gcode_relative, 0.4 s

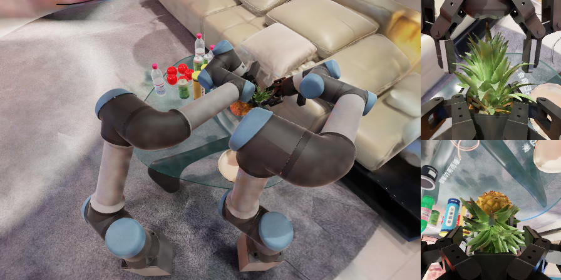R 549 -295 295, 28 67 -69, -92 38 -1, 85. L 558 -269 267, -24 -58 -78, -92 39 -1, 48. Camera -174 -28 1012, 57 -2 -82, -4 -100 -1

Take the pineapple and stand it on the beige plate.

T1 G91 G1 X0.2 Y0.6 Z-0.7 A0.0 B0.1 C0.1 S45.0
T2 G91 G1 X0.0 Y0.0 Z0.0 A0.0 B0.0 C0.0 S8.3
